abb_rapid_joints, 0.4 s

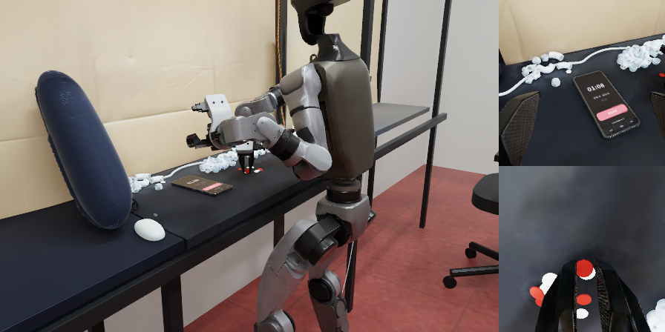R joints -82 -12 85 12 -1 46 68, 246 30 14, 0 0 -100, 81 59 -1, 12. L joints 17 19 73 -38 -20 45 -83, 162 280 170, 89 -35 -29, -36 -93 2, 82. Camera -557 996 404, 61 -74 -29, -77 -63 -1
T_ROB_R: MoveAbsJ [-81.8,-12.3,84.9,12.3,-1.3,46.3,68.3], vmax, fine, tool0;
T_ROB_R: g_MoveTo 11.9;
T_ROB_L: MoveAbsJ [17.0,18.7,73.1,-38.3,-20.3,44.7,-82.8], vmax, fine, tool0;
T_ROB_L: g_MoveTo 82.2;

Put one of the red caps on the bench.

T_ROB_R: MoveAbsJ [-82.6,-27.1,85.3,0.0,-2.4,36.6,70.0], vmax, fine, tool0;
T_ROB_R: g_MoveTo 7.8;
